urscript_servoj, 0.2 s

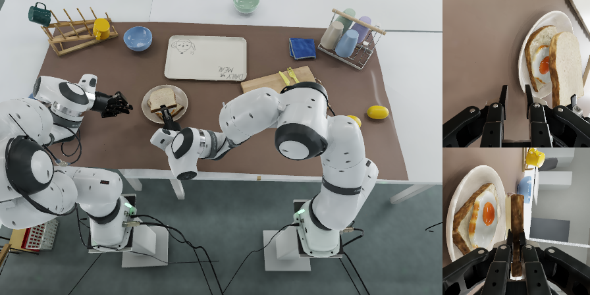R joints 52 27 21 -117 -120 117 52, 369 213 92, 90 37 -22, 20 9 98, 10. L joints -8 -30 15 -166 -51 137 22, 369 360 81, 26 -59 -76, 33 -69 65, 24. Camera -289 -27 1125, 43 1 -90, 3 -100 1
servoj([0.9061, 0.4736, 0.3602, -2.0416, -2.0995, 2.0335, 0.9110]) # right
rq_move(227) # right
servoj([-0.1405, -0.5226, 0.2539, -2.9042, -0.8816, 2.3923, 0.3834]) # left
rq_move(186) # left

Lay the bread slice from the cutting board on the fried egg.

servoj([0.9028, 0.5227, 0.3528, -2.0022, -2.1337, 2.0501, 0.9227]) # right
rq_move(228) # right
servoj([-0.1613, -0.5117, 0.2631, -2.9003, -0.9130, 2.4119, 0.4080]) # left
